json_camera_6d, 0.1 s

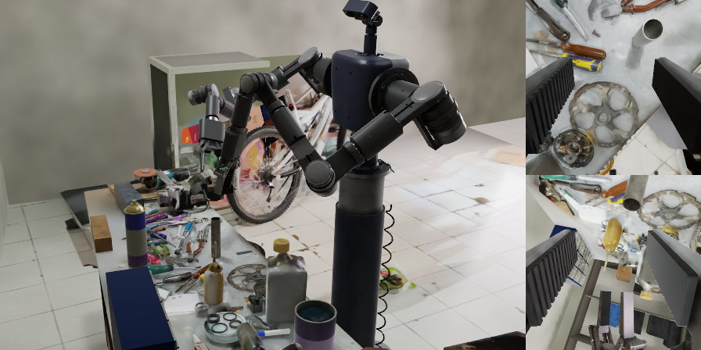R -175 -16 1905, 2 86 -51, 93 18 33, 48. L -121 39 1729, -25 88 40, 39 -29 88, 55. Camera 901, 0 -94 -34
{"right": {"position": [-0.175, -0.016, 1.905], "rotation": [-0.372, 0.478, 0.795, 0.928, 0.176, 0.328], "gripper": 0.048}, "left": {"position": [-0.121, 0.039, 1.729], "rotation": [-0.889, -0.370, 0.271, 0.388, -0.290, 0.875], "gripper": 0.055}}

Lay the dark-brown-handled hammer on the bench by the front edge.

{"right": {"position": [-0.186, -0.048, 1.899], "rotation": [-0.440, 0.430, 0.788, 0.897, 0.184, 0.401], "gripper": 0.047}, "left": {"position": [-0.123, 0.025, 1.714], "rotation": [-0.894, -0.359, 0.270, 0.381, -0.287, 0.879], "gripper": 0.056}}
